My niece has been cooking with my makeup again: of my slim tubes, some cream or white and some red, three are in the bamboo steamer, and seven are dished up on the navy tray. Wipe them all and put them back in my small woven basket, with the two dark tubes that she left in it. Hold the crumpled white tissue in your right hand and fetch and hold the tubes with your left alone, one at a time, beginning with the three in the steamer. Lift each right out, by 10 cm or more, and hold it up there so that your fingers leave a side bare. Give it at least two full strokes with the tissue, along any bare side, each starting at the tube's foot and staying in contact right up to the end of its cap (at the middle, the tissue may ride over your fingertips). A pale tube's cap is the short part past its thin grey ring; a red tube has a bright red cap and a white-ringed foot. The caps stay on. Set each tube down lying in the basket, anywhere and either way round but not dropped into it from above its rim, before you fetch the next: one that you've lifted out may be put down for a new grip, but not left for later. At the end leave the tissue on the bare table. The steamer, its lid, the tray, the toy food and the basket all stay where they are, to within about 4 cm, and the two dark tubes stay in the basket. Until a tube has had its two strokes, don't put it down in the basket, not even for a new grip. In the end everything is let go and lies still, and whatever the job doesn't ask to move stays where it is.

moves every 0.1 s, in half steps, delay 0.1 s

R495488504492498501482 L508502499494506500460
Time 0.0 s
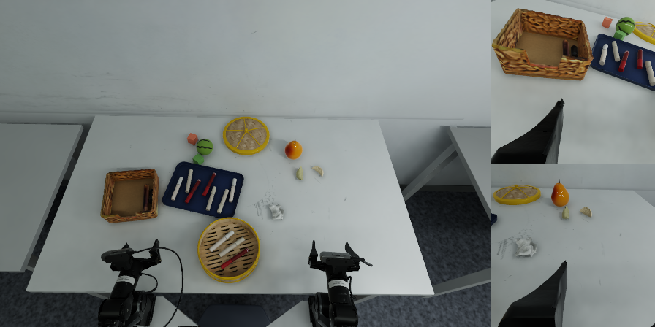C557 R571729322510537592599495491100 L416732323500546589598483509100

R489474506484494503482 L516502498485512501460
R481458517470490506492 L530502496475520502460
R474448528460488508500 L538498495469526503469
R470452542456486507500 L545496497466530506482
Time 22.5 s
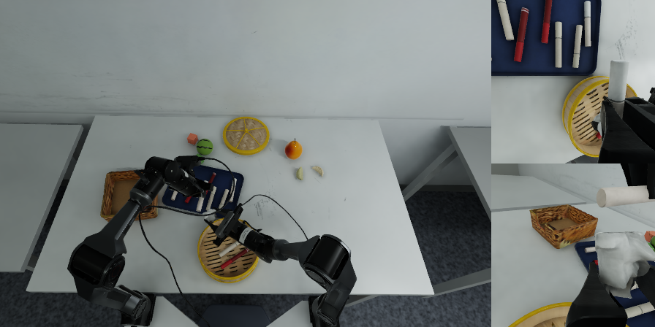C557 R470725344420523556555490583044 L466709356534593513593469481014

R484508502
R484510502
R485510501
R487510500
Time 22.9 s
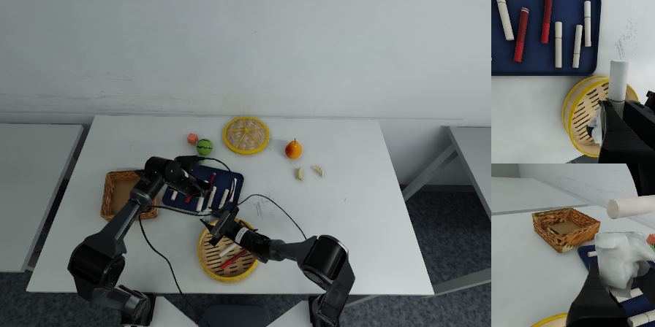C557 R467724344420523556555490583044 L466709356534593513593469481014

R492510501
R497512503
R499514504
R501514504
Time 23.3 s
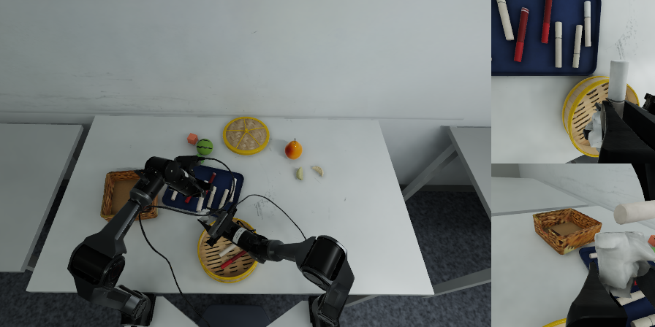C557 R466724344420523556555490583044 L466709356534593513593469481014

R501514504
R501512504
R501510504
R501506502
hold
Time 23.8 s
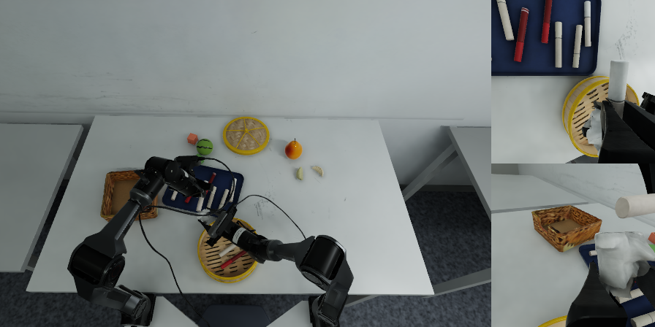C557 R466726344421525556555490583044 L466709356534593513593469481014

hold
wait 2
R492472496498500501500
R485444493497502503500
R487452492
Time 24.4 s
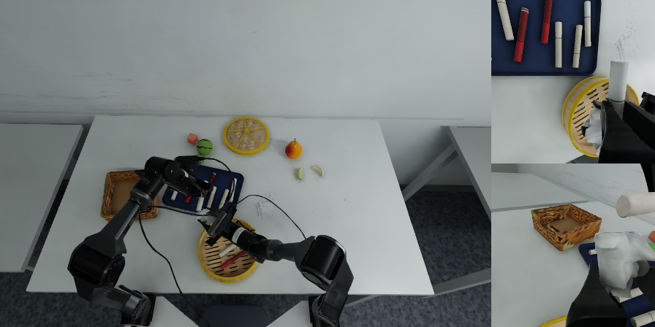C557 R465724344421526556556491583044 L466709356534593513593469481014

R494468494
R501482508
R503480520
R505478538
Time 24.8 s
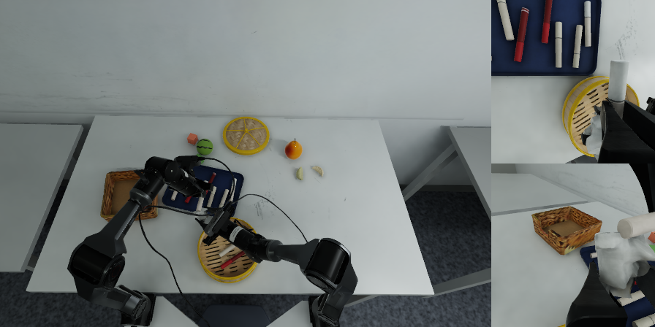C557 R464722344422527556556491582044 L466709356534593513593469482014

R507476557
R508476569
R510476575
R510476575
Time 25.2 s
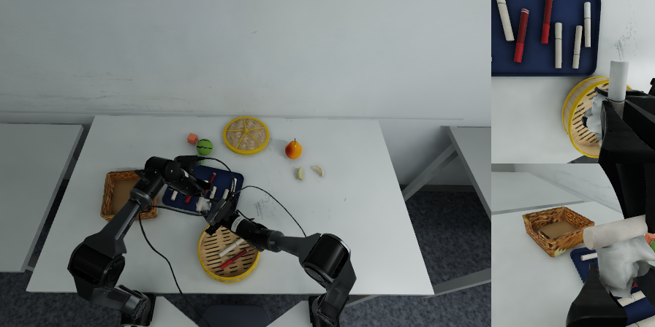C557 R466721355422527556557492582044 L466709356534593514593469481014

R510476575
R510476575
R510474577
R516500556
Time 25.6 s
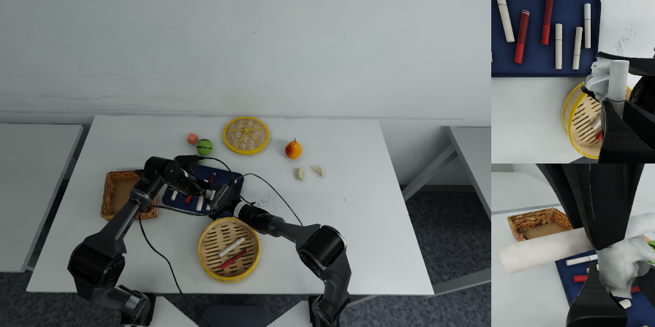C557 R467721367422527556556492582044 L466709357534593514593469482014

R519528536
R517540505
R510542480
R501528449
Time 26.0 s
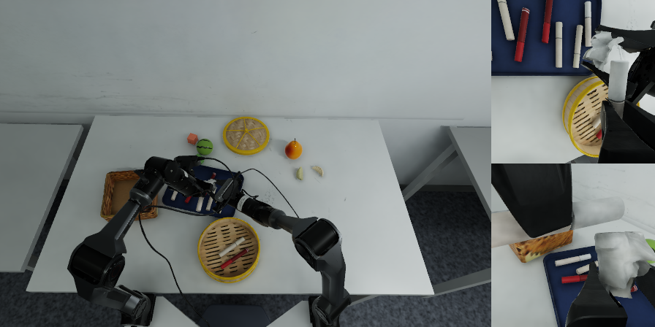C557 R470726370421526556556492582044 L466709356533593513593469482014

R494512430
R490500431
R490488429
R490486425
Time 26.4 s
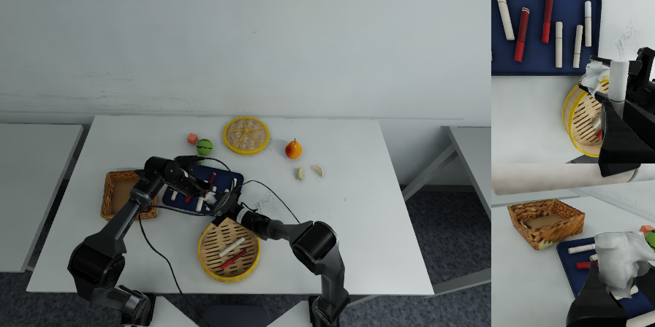C557 R469730359421527556556493583044 L466709356533593513593469482014

R493488432
R490476431
R487464428
R490466448
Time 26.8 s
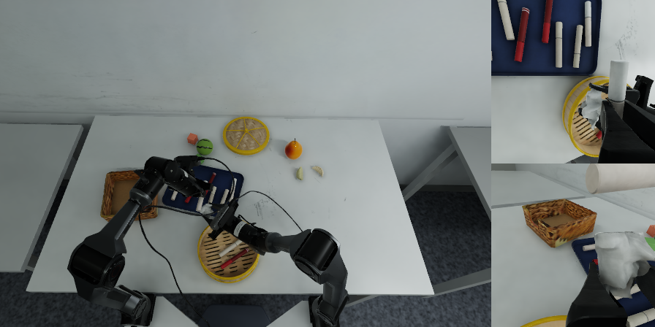C557 R466728347421526556556492583044 L466709356533593513593469482014

R491454469
R490440484
R492452490
R496470495
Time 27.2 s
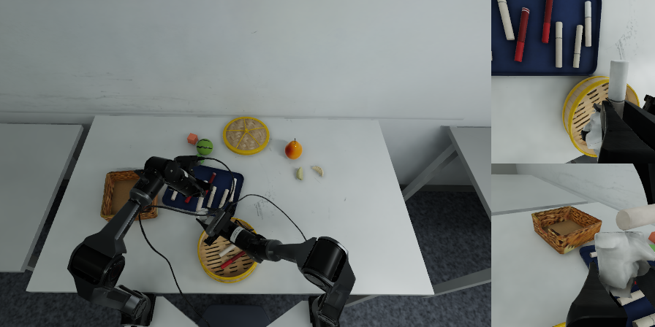C557 R464722344422526556556492582044 L466709356533593513593469482014

R501482508
R502480518
R505478538
R507476557
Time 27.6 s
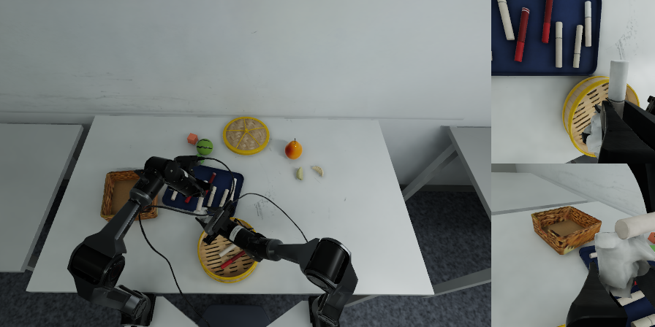C557 R465722346422527556556491582044 L466709356533593513593469482014

R510476569
R510476575
R510476575
R510476575
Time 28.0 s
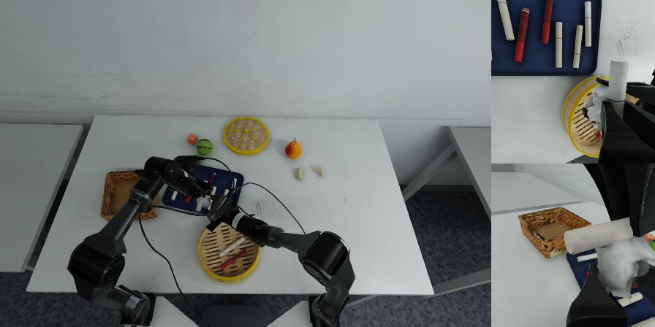C557 R466721358422527556557492582044 L466709357534593514593469482014

R510476575
R510474577
R518498557
R527526535
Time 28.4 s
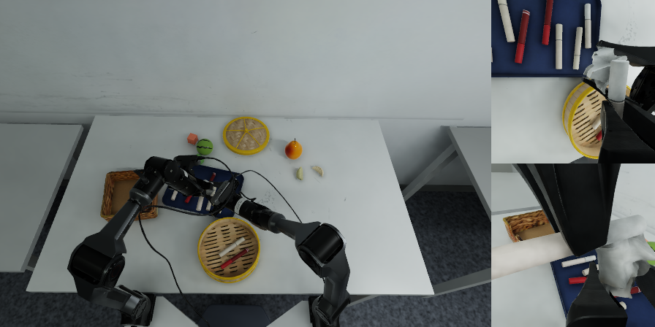C557 R468721369422527556556492582044 L466709357534593514593469482014

R549524512503506503500 L485504501499498504490
R569518497503512501500 L470508506498496507490
R581508490504516499500 L445516513500494511490
R588492492504520501500 L424522519499492515490
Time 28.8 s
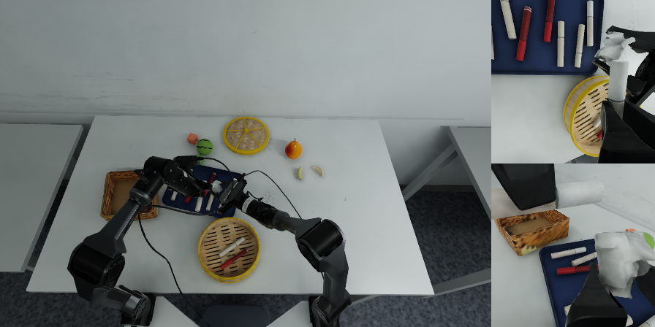C557 R478727370425528560560492579044 L463710357532594513594470484014

R590480498507522502500 L414524520500492517490
R591478499507522502500 L412524521500494519490
R591476504507522502500 L412524521500494519490
R591474506505522502500 L412524521500494519490
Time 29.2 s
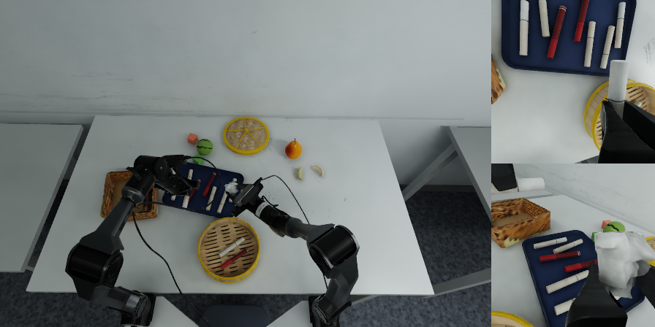C557 R492725370433527569569489571044 L449714360523596513597478490014

R591474506504522501500 L410526521500494519490
R591474506504522501500 L410528521499494520490
R591476506506522500500 L410530521499494520490
R591480506504522499500 L411530523499494520490
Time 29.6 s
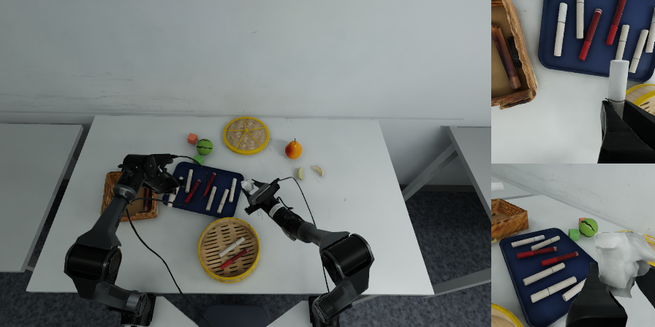C557 R507722372442526578578488562044 L436717363514598513599487494014

R591480504504522499500 L411528523499494520490
R591480504504522499500 L411528525501494521490
R591484504504522499500 L409526526501494521490
R592486501503522497500 L409526526501494521490
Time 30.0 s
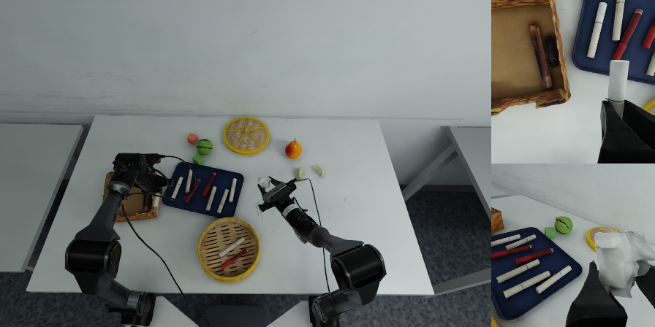C557 R522719374453525585585486551044 L422721365504599512600496499014

R561490498501514497500 L409526526500494519490
R530494496502508499500 L410526528502494518490
R508496493 L409524530503494520490
R504496494 L409522530503494520490
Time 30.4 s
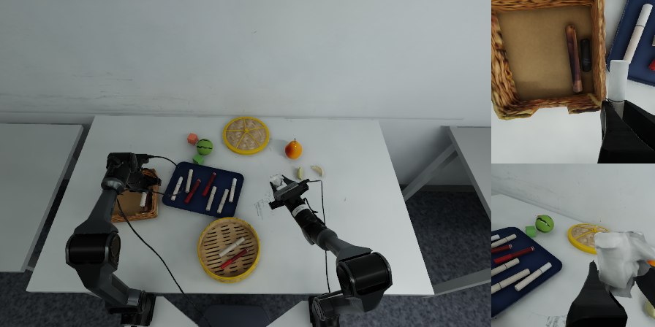C557 R529718374459525588588485545044 L408727367495599509600505503014

R502496495 L409518530503494520490
R502494495 L407518531503494520490
R502496495 L410520532503494520490
R501496497 L409524530503494520490
